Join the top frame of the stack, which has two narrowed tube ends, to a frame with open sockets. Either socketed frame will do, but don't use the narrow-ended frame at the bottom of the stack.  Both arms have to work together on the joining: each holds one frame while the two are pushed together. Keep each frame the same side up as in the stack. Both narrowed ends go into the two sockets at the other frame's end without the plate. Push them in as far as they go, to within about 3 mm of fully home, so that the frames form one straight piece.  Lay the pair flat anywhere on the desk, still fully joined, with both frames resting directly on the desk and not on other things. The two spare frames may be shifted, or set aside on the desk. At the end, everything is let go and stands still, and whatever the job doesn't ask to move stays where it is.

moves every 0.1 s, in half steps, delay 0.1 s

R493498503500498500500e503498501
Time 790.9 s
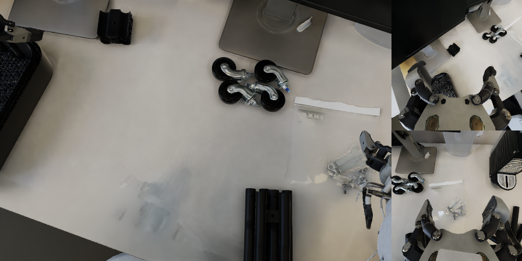C573 R595682298525557579596498471121e561675179 L426651349558561554568500427121e381655250

R476490514501492502500e512494506
R454476529504484503500e521488512
R431468537504478503500e533482518
R410466539502472504500e542474522
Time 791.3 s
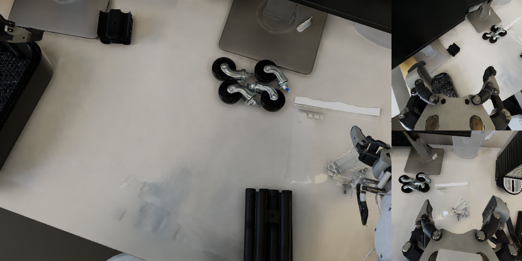C573 R586678303515556581598501481121e565673181 L426651349558561554568500427121e381655250

R395468535499466503500e549468523
R388476525495464503500e556460524
R384490509488464503500e560452524
R389508491483462502500e563446521
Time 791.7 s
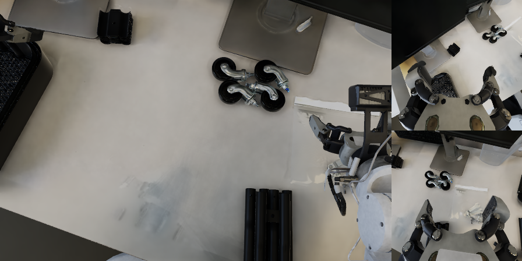C573 R565674308495559581600505503121e574666184 L426651349558561554568500427121e381655250

R401524470477464502500e563440516
R423542450470470503500e561434511
R446554433465476501500e560430505
R467562418461482501500e555428498
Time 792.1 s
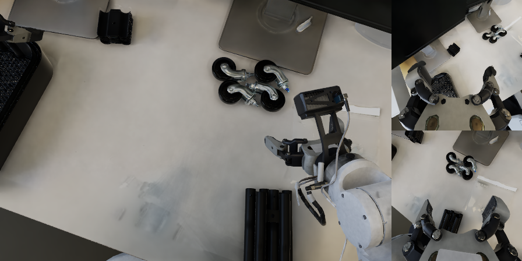C573 R545681300474572565596512525121e586654187 L426651349558561554568500427121e381655250

R488566406457488503500e551428491
R509564398455496504500e546428485
R524558393455502504500e541432478
R533550393456506506500e534436475
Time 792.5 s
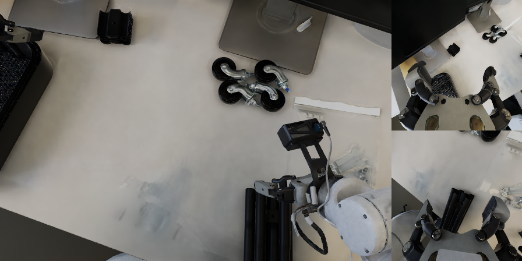C573 R542694280466586537593526526121e596640185 L426651349558561554568500427121e381655250

R537540398459512506500e528442471
R539530406461516507500e524448471
R533522416466516507500e517456472
R528516429472514507500e514464473
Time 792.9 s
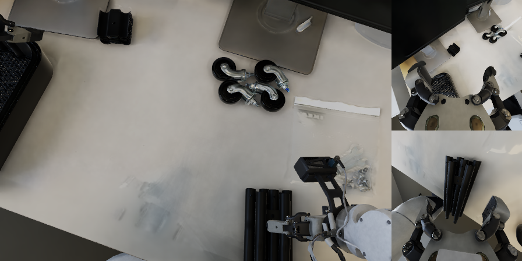C573 R548702257461591511592538506121e601629179 L426651349558561554568500427121e381655250

R522510443478514506500e508472476
R516506459485512505500e507480481
R508502476491506504500e504488489
R505500491e501496497
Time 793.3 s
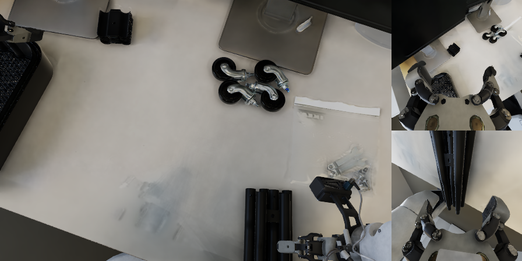C573 R551704248458591503590543494121e603624176 L426651349558561554568500427121e381655250

hold
hold
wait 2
R489520490499500498460
R478536482500500500460
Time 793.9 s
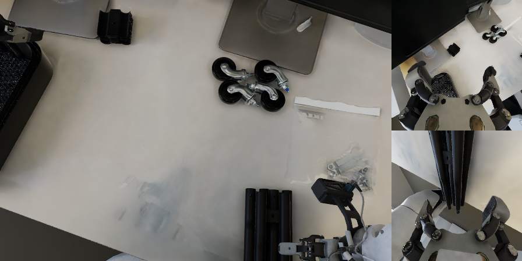C573 R552704248458591504590542494115e603624175 L426651349558561554568500427121e381655250

R474538477498500501460
R479534488498500501460
R483528497500498500460
R486526498500498500472
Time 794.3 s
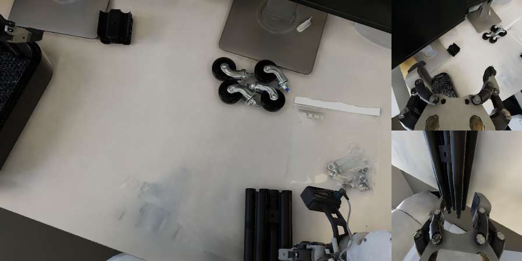C573 R548711245458591503590542494055e603626175 L426651349558561554568500427121e381655250

R490518498500500500487
R492516497
R493516499
R493516499
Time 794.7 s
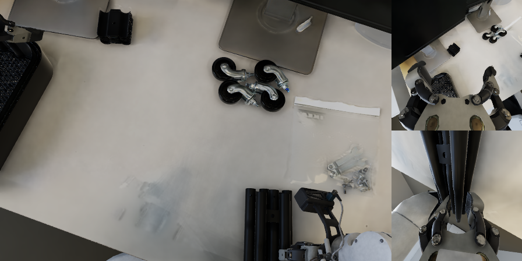C573 R546714245458591504590542494035e602628177 L426651349558561554568500427121e381655250

R495512498
R495510498
R494510501
R496508500
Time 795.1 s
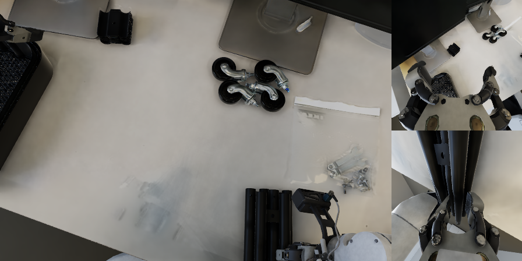C573 R545716245458591504590542494035e602628177 L426651349558561554568500427121e381655250

R495506498
R495506498498500501465
R495506498498498501465
R496504497500498500478
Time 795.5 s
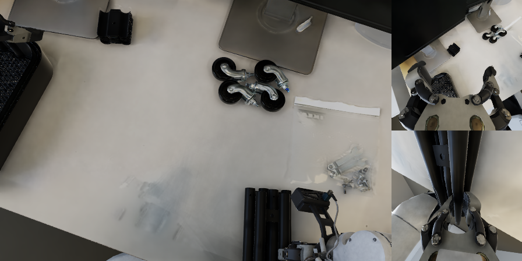C573 R545717246458591504590542494022e602629178 L426651349558561554568500427121e381655250

R498504496500500500479
R498504496499500498479
R498504496499500498479
R498504496
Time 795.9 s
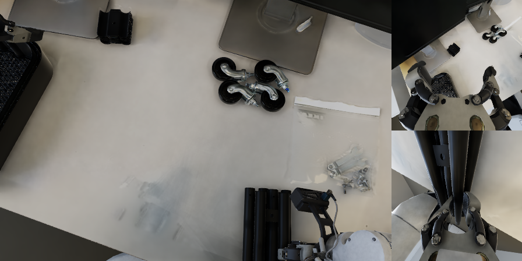C573 R545717246458591504590542494021e602629178 L426651349558561554568500427121e381655250

R498504496
R498504496
R498504496
R498504496
R498504496
R498504496
R498504496
R498492496 L505506496495496504500
R498478496 L508514489493492508500
R485468511 L519524480487488515500e465472492
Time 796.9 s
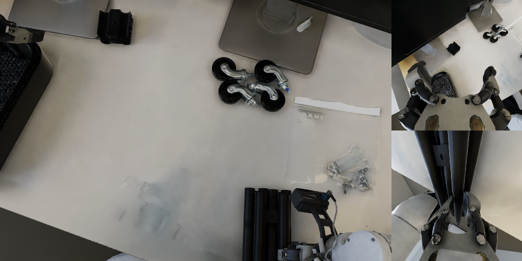C573 R545716245458591503591542494021e601629179 L426652349555563554570500429121e380655250

R471462527 L524536471478482519500e454458497
R451474541 L521538470479484521495
R443490547 L521532474482488518495
R442498550 L518526478485488514500e470454517
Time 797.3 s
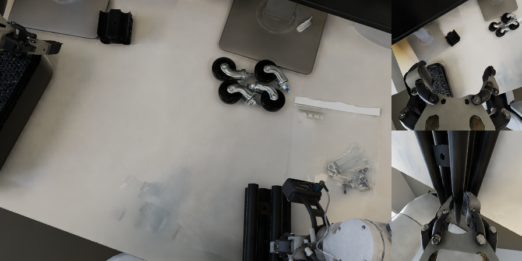C573 R539711250459591503591541493021e600629184 L430659344540576550579499438118e375649251

R444500549 L517522481485488514500e465442519
R441502548 L514530478483488515500
R439502549 L518528478482488513500
R439500549 L518524478484488512495e487448533
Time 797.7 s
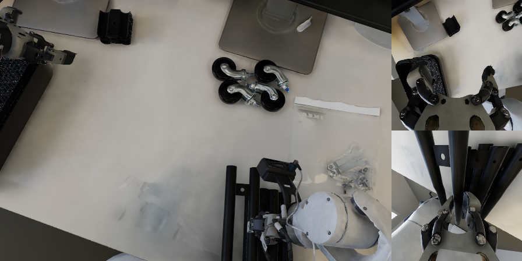C573 R528712260459591503591541493021e595632196 L433664339528586544585499447116e371641255

R439500549 L519522480483488510495e488442535
R441500548 L513526481482488513500
R441500548 L516526481481488511500
R439500549 L516522483482486509500e504446540
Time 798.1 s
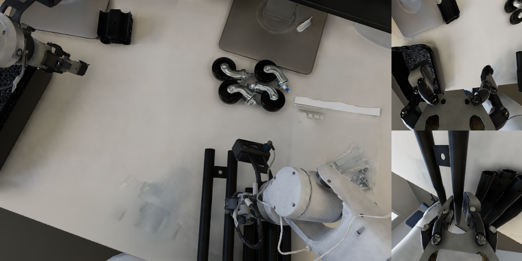C573 R516713270459591503591541494021e588635207 L437670335517593534590499456112e371632262

R439500549 L512522483483486510500e506442539
R439506549 L513526481479486512495
R441510548 L518530478477484511495
R456508532 L514520487484486508500
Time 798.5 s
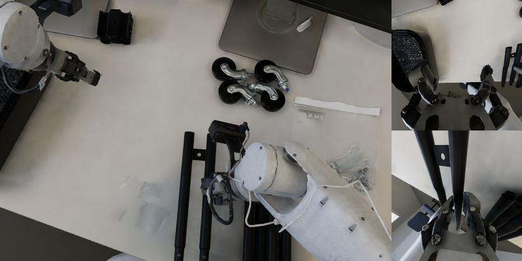C573 R505714279459591503591541494021e578638217 L440676330508598520594499466109e373623270

R470520521 L515520484481486507500
R477534518 L521530474473482508500
R485526510 L512520488483488506500
R492520502 L512514492487490504500
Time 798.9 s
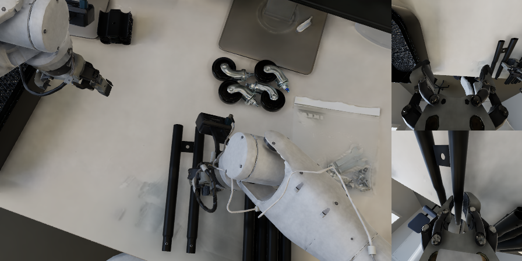C573 R500719284459591503591542494021e571640222 L444681325502600505597499477107e379617277

R496522502 L515520484482486504500
R496524497 L516524481482488504500
R495514498 L505512493490492503500
R496506500 L506510495492494502494
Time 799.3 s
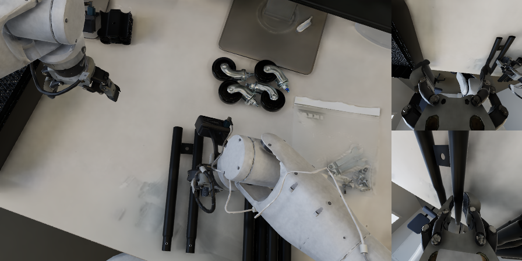C573 R500723284459591503591542493021e570642222 L446685322499600493599500485107e383614281

R495504503 L507510492490492503494e515484513
R496504500 L508512489490494503500e515482513
R496504500 L503508496493494503500
R496504500 L505508496492494502500
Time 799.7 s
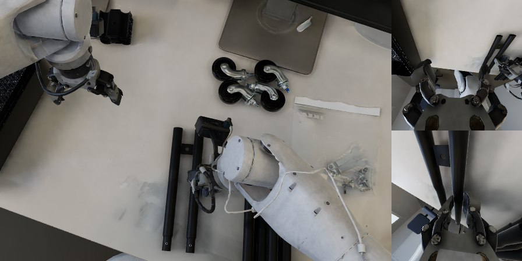C573 R500724284459591503591542493021e569642222 L448687320499599487599500490102e386612283

R496502500 L505506496496496500500
R494500501 L505508496496496500500
R494498501 L505510493494496501500e511480510
R496498500 L504506494494498501500e511474508
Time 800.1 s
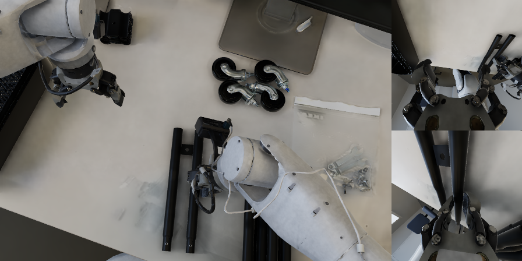C573 R500725284459591503591542493021e569643222 L449689319499598482600500493102e388612284

R496498502 L495500504
L500500504
hold
hold
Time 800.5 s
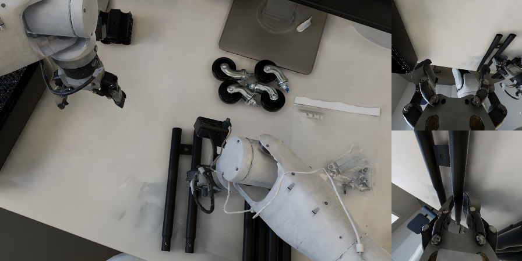C573 R499725284458591503591542494021e569643222 L449689319499598481600500493102e389610285

hold
hold
R500498500500500500520 L510506493
R500496500500498500520 L519512484
R500486500500500500518 L536524469
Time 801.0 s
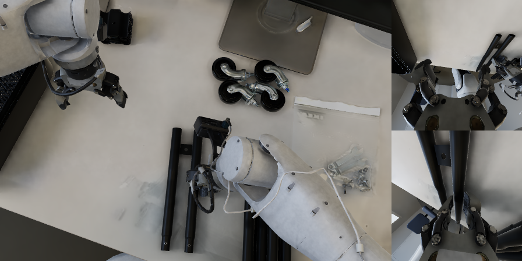C573 R499724284458591503591542494030e569642222 L450690318499598481600500494102e390610286

R502478499500500500506 L550530461
R504478498 L544526461e523498511
R509466496499500498506 L543526464e526492512
R513452489498500496506 L542530467
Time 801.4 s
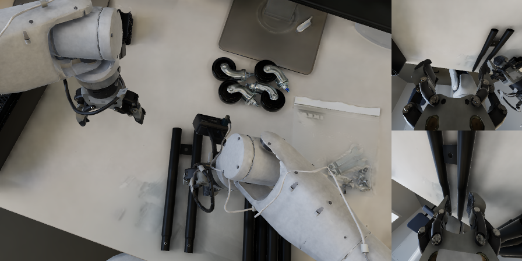C573 R499719283458591502591542494044e571640222 L460696311499598481600500494102e395611288

R513450494 L543528464
R531470476496498491512 L537528467
R549488459491498482511 L544530466
R552496460491498482507 L539528466
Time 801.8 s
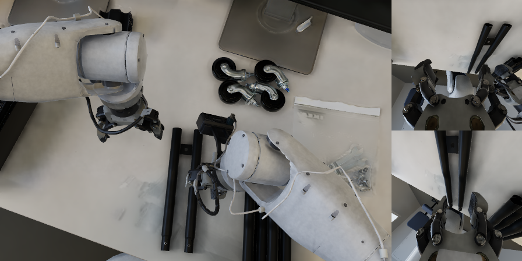C573 R503712280462593500592538494054e575636221 L469701304500598480600499494102e402607291

R551500458492498484514 L535526467
R557504453491498482513 L539528466
R560506449490498480508 L543528464
R538504468494498487500 L525518479
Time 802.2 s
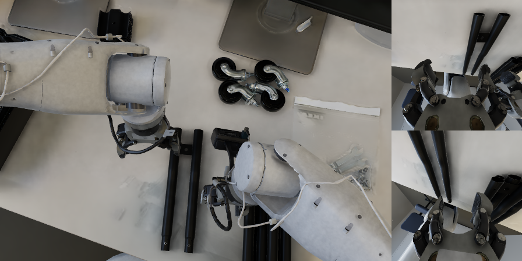C573 R513712271474596494596526494069e580631219 L478707297499598481600500494102e411606293

R538504468494498487513 L523520478501502502495
R552506455491498482513 L534526473500500500495e542504504
R557506453490500480508 L538528464
R538504468494500487500 L522518481
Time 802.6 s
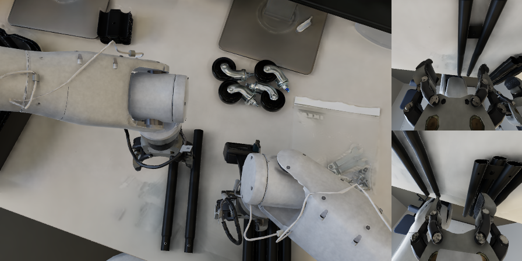C573 R523713262486598488599513494082e584627217 L485712292499598481600500493097e419607294

R532504474495500489510 L518514482
R534504473495500489510e508474498 L520512486e534490501
R530504475496500491506e507472501 L519512484e538484502
R528502480496500491500 L511508495
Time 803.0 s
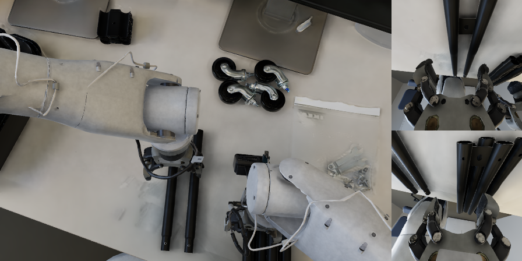C573 R528713258491598485600508494091e585624216 L489714288499598480600499493097e424608294

R523502482497500493500 L508508494
R517502485497500495500 L509506491
R513502489 L506504495e528476498
R512502492498500496500 L506504495e532468498
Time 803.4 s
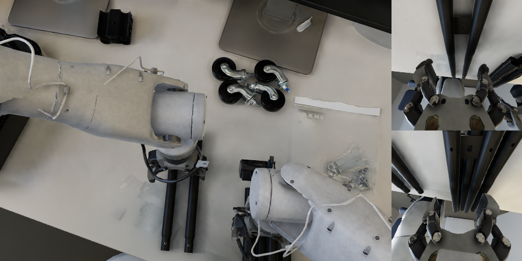C573 R531713255495598483600504494092e586621216 L492716286500598479600499494097e428607294

R515502489497500495500 L500504504
R515504489497502495500 L504504498
R515504489497502495500e500482504 L506504495e527484496
R511502490e500480504 L506504495e531476494
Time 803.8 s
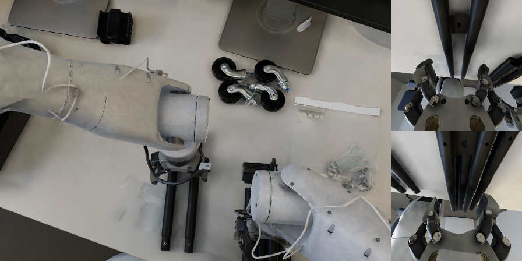C573 R533713254498598482600501493092e587621216 L492717286499598480600499493097e432604294

R509500496 L498500505
R505502497 L498500505
R503502496
hold
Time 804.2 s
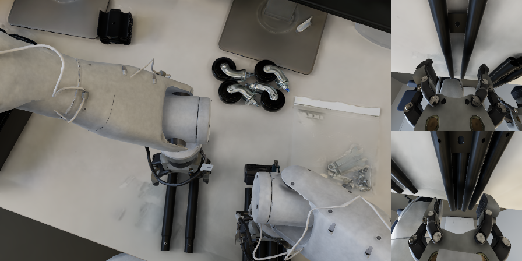C573 R534713253499598482600500494092e586619216 L493717286499598481600500493097e435601293

R504502498
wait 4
R500512496500500500495 L501518493500502500491
R499522494498500501495 L501530488500502500491
R497526490 L498534486501502502494
R499522494 L500526491e528502493
R497516495 L500520491e530494492
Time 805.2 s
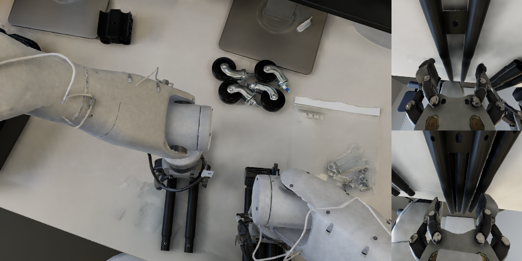C573 R534717252499598481600500493088e586620216 L493722284499598481600500492088e437604293

R498516496 L498516501
R496516497 L497514504
R497516499e495496507 L498514501
R497512499e495492509 L498512501
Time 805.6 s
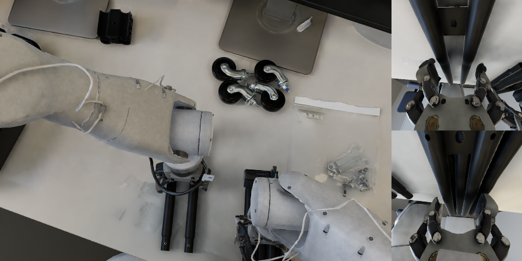C573 R534720251498598481600500493087e586622216 L493725283498598481600500492088e441604292

R504510500 L500510500e518494496
R504512500 L500510500e520494495
R504510498 L497506504
R501510497 L499504503
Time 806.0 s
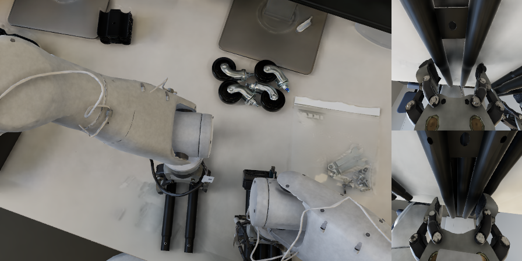C573 R534721252498598481600501493087e585621217 L493727283498598481600500492088e444604291

R501508497500500500460 L500502500500500500460
R500508496500500500460 L499500498500500500460
R498504492500500500460 L499500498500500500460
R499504494500500500460e497496504 L499500498500500500460
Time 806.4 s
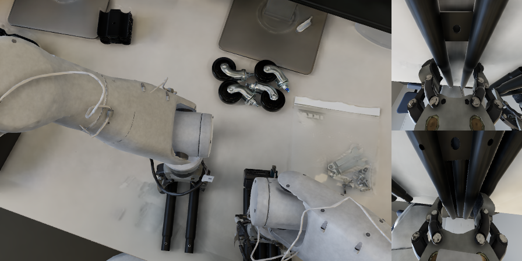C573 R534722252499598482600500493077e585621217 L493728283498598481600500492078e444604291

R499504494498500501460e496496506 L499500498498500501460
R499504494
R499504494
R499504494
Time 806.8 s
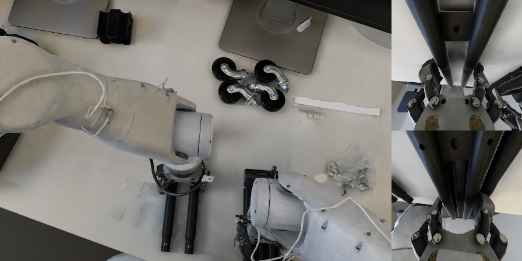C573 R534722252498598482600500492077e585620217 L493728283498598480600500492078e444604291

R499504494
R499504494
R499504494
R499504494
R499504494
R499494494 L496486502500498500490
R499484494 L495470503500496500490
R497464499497502499490 L481474507499480498490
R495448507500504500490 L469486510501468497490
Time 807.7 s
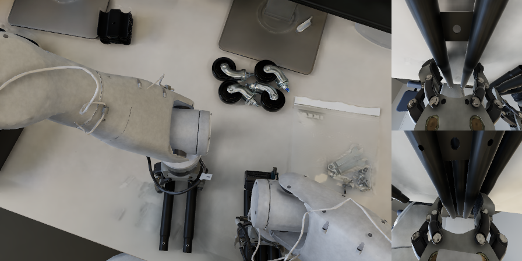C573 R534720251499598480600500492073e585620217 L491725284498598481600501496078e441603292

R488458521503516501460 L454496511500462500490
R487478528503526501460 L458496509497462499490
R486492536501532502462e490502511 L460496510499462498490e449488505
R500500500500500500475 L500500500500500500490
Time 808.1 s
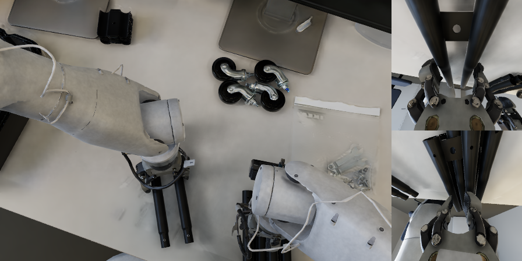C573 R532713255496598481598500478017e586617217 L483724287504598482597501523078e431602294

R500500500500500500492 L500500500500500500490
R496500500498508501500 L504498503501490497490
R496500506 L492500502500494500490
L502498495
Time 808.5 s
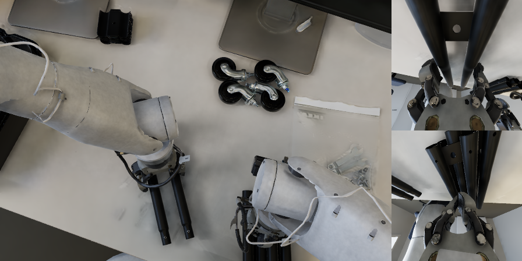C573 R532713256495598482597500475000e585616218 L481725288504598483597501526078e429601294

L503498496
L503498496
L503498496
L503498496
L504498498
hold
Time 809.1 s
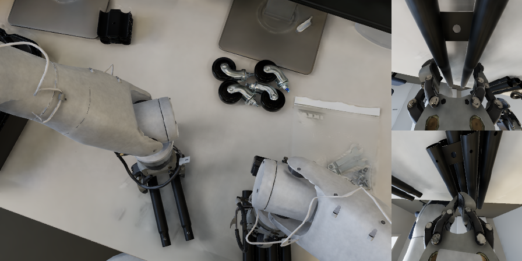C573 R532713256495598482597501475000e585616218 L482725287504598482597501526078e429601294

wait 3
R501500493500494500540
R503500488500488500540
R506500480500482500540
R507500477500480500540
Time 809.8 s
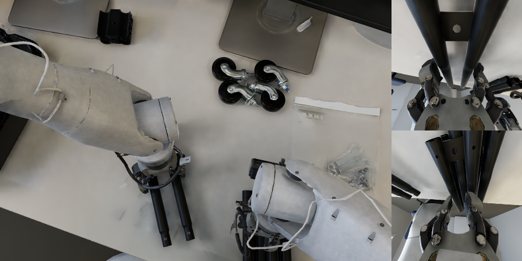C573 R532713254495598482598501480035e585615218 L482724287504598482597500526078e429601294

R507500477499480498540e496468506
R506502480499482498536e494468510
R506506488499488498520
R503510492500494500508
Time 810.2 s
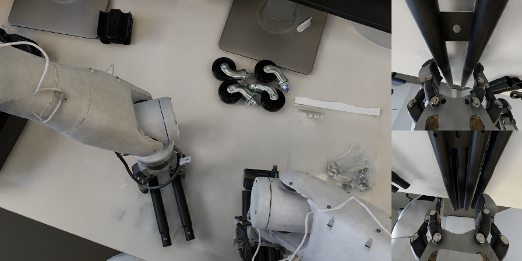C573 R533714250498598480600501494090e585611219 L482724287504598482597500526078e429601294

R501516497
R501520497
R501524497e490500511
R499524498e486498513
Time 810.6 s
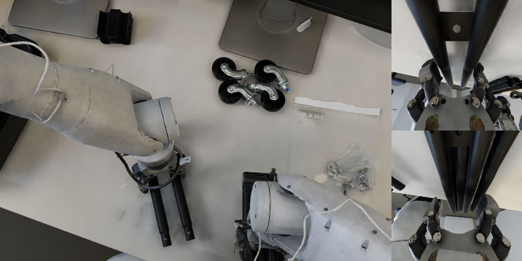C573 R533717249498598481600501495091e585612219 L482724287504598482597500526078e429601294

R502518499
R503516501
R499516498
R500516500
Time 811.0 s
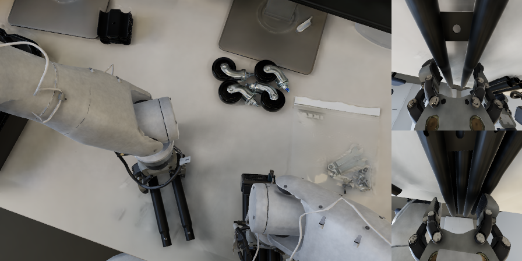C573 R533720249498598481600501495091e583613221 L482724287504598482597500526078e429601294

R502514499
R504514498e489494510
R504512498e489490510
R505512496
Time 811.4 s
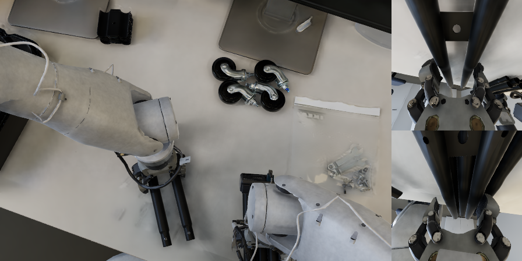C573 R532722250498598481600501494092e582613222 L482724287504598482597500526078e429601294

R506510495
R506510495
R506510495
R506510495
R506510495
R506510495
R506510495
R506510495
R511510495
R515510495
R517510494
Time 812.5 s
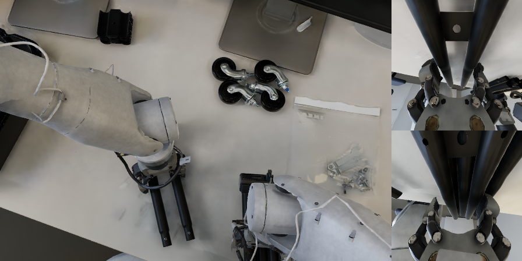C573 R532722250497598481600502495092e582612222 L482724287504598482597500526078e429601294

R520510495
R519510493
R517510494e497494504
R514510493e497494504
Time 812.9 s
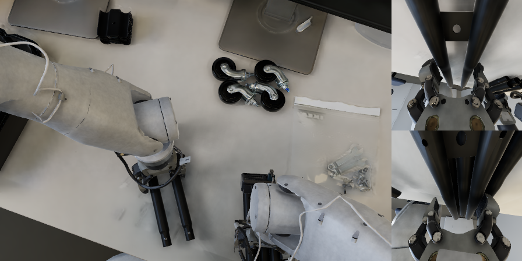C573 R533722250497598481600502495092e582612222 L482724287504598482597500526078e429601294

R513510494
R513510494
R513510494
R513510494
R512510492
R505500496
R497492499
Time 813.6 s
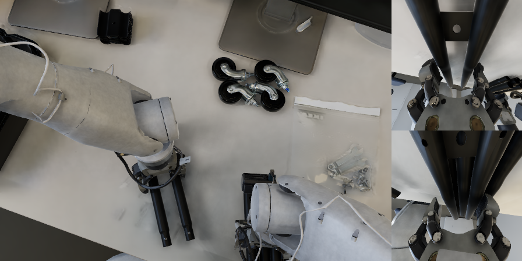C573 R534722250497598481600502495092e582611222 L482724287504598482597500526078e429601294

R497482499
R498476501
R507472505505498506500
R514472506509498514500
